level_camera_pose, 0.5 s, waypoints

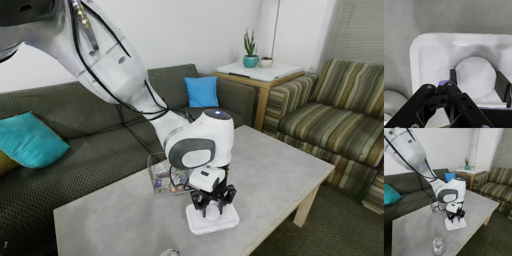R 52 538 414, -2 100 -1, 98 3 20, 51. Camera 616, -1 48 88, 100 2 0
R513634353498600499598503520051

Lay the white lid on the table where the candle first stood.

R515642355499600501598501518035
